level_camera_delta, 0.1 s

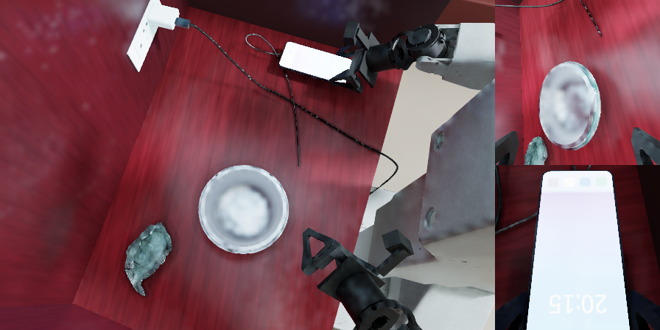R 214 790 506, -68 70 23, 33 1 94, 76. L 130 652 75, -30 62 73, 66 68 -31, 89. Camera 835, 0 95 32, 100 0 0

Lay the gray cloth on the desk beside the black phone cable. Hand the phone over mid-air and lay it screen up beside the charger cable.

R498513500500498501460 L500500500500500500501
